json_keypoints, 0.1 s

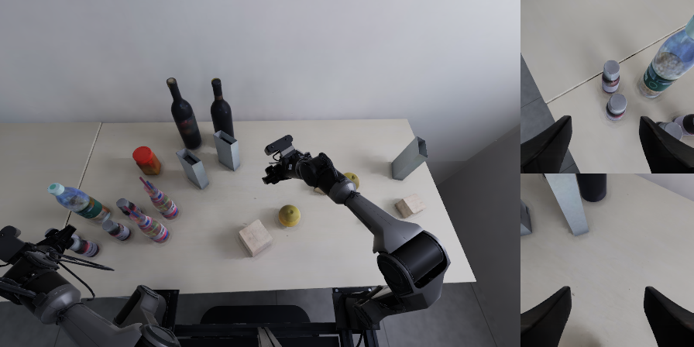R 393 -66 190, 50 32 -80, 55 -84 0, 67. L 124 515 237, 34 55 -76, 85 -52 0, 64. Camera -3 9 861, 48 -3 -88, -1 -100 2
{"right": {"points": [332.9, -105.0, 286.3, 369.3, -29.7, 189.8, 416.8, -102.6, 190.2]}, "left": {"points": [83.7, 448.4, 328.1, 160.3, 492.7, 236.7, 88.3, 536.7, 236.7]}}

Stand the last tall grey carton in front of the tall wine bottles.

{"right": {"points": [338.6, -181.9, 297.3, 381.0, -113.0, 198.4, 418.9, -192.0, 198.5]}, "left": {"points": [83.7, 448.4, 328.1, 160.7, 492.4, 236.7, 88.1, 537.0, 236.7]}}
